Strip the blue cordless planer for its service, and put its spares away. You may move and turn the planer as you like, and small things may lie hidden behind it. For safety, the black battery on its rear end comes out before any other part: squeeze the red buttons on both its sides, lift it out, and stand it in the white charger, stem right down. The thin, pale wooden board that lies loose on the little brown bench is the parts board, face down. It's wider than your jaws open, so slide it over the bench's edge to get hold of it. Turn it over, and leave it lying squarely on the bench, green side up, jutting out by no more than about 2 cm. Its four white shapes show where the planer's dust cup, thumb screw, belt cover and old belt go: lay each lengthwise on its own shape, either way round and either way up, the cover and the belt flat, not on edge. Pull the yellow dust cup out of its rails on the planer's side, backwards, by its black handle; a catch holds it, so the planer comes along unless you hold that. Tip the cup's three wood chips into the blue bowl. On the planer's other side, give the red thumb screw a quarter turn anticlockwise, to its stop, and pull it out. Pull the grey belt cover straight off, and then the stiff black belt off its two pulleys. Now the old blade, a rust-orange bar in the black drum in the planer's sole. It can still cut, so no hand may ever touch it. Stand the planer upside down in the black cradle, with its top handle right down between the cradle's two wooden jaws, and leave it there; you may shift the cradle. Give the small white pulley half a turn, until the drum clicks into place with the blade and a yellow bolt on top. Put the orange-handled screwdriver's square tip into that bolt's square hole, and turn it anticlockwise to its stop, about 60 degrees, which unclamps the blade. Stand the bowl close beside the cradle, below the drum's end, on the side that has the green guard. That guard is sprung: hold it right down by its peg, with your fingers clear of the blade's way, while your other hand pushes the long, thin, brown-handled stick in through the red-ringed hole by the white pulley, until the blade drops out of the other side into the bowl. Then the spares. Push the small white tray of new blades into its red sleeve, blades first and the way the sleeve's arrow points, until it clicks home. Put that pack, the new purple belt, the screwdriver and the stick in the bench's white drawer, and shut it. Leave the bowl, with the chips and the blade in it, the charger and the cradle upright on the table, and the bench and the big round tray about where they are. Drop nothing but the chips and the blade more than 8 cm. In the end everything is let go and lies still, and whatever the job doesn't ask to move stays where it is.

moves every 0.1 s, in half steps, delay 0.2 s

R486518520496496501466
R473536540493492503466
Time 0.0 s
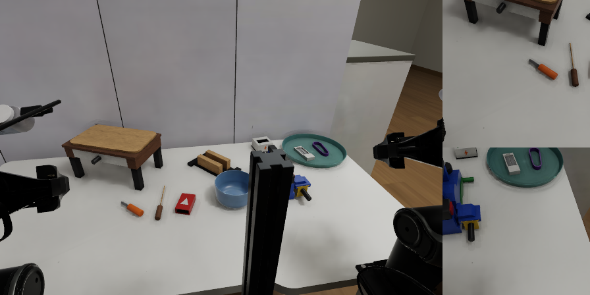C530 R580562351495556583600498507100 L428561324493555583599494512100

R462548556491488505479
R467538549493490503500
R467538551495488505500
R464542555495486505500
R459550560495484507500
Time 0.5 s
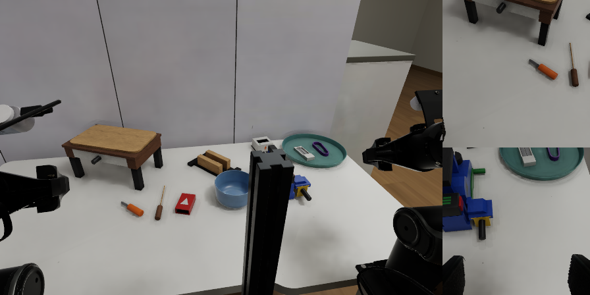C530 R575569358489560579599502512066 L428561324493555583599494512100

R467538547497486506500
R465538547499486506500
R463544550499486506500
R458552558497484506500
R468536545499488506500
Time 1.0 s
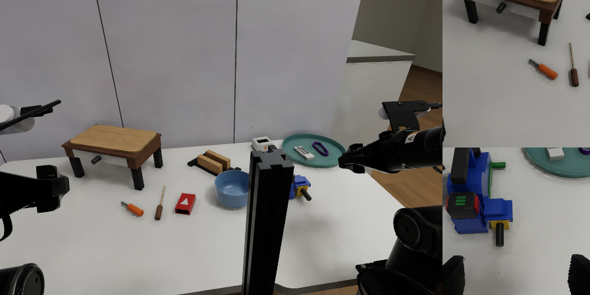C530 R568579367480563575598507520066 L428561324493555583599494512100

R466534545499492504500
R460540546498492502500
R458542545496494499500
R454542545495500493500
R456534541497500495500
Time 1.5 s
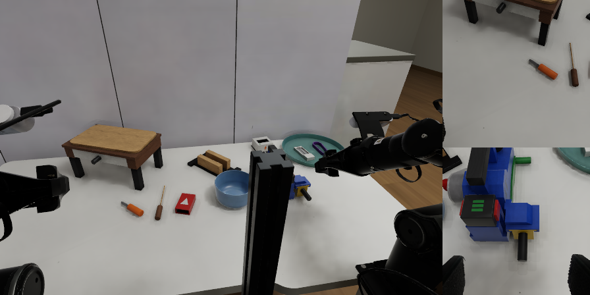C530 R559588376472566570595512528066 L428561324493555583599494512100

R466524531496504489500
R470516531498506489500
R471518527494508487500
R469518527494508487500
R472516523496506485500
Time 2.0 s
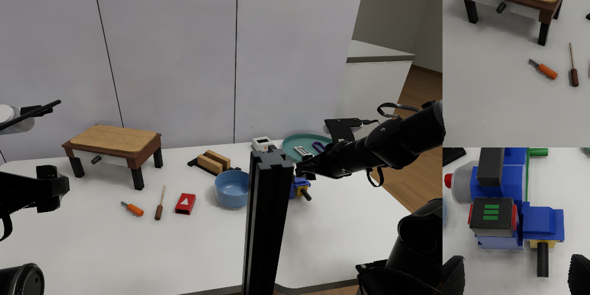C530 R552595381473570566595511528066 L428561324493555583599494512100

R476514520498504487500
R481510517498504489500
R483508515497502491500
R483508513497502493500
R484508511499502494500
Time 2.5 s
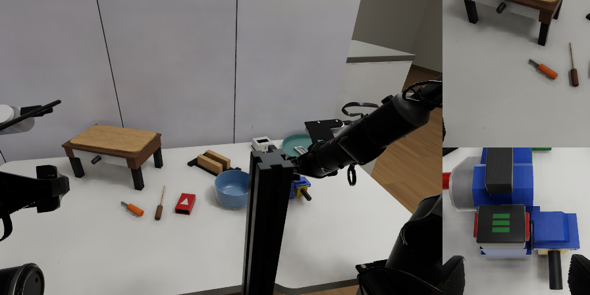C530 R546599385481574564597505523066 L428561324493555583599494512100

R484508511499500494500
R486506510
R490502508
R495500507
R497498506
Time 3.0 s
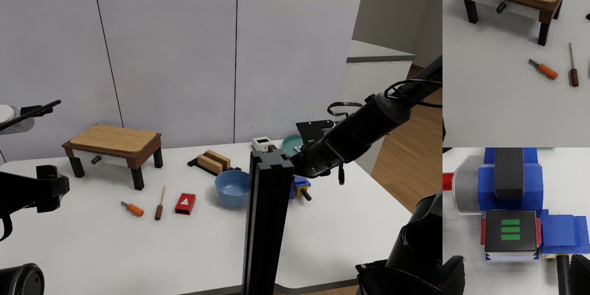C530 R543600387485576563598502521066 L428561324493555583599494512100

R497498506
R497500506
R497500504
hold
hold
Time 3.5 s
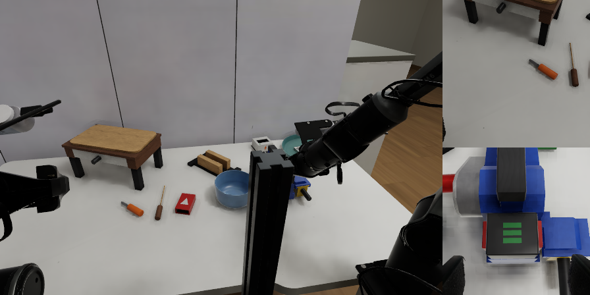C530 R543601387485576563598501521066 L428561324493555583599494512100

hold
R493512515
R490522525
R487526530
R494520525
R497516520
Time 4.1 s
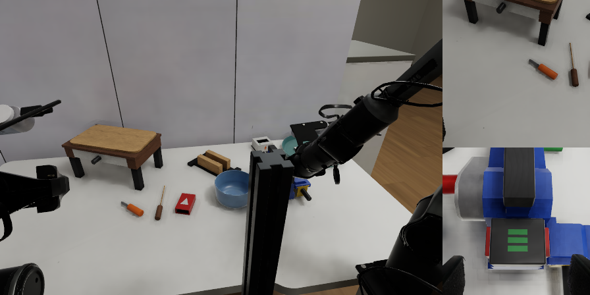C530 R541603389485576563597500523066 L428561324493555583599494512100

R499516518502502500500
R501514516
R501514516
R502512514
R502512514
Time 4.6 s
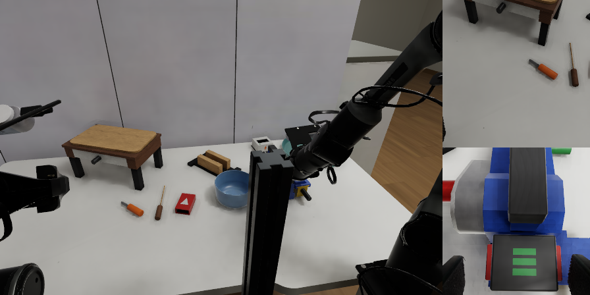C530 R540607393485576563597500524066 L428561324493555583599494512100

R504510515
R504506511
R505502507
R505500505
R506498503
